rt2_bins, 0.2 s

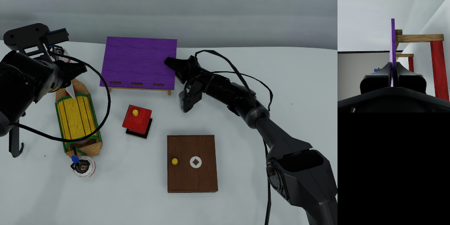R 578 37 85, 50 87 -8, -4 -7 -100, 6. L 455 280 215, 46 19 -87, -37 93 0, 16. Camera 163 18 791, 36 2 -93, 6 -100 0

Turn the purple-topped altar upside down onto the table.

0 127 128 148 128 128 128 255 128 128 128 128 128 128 211
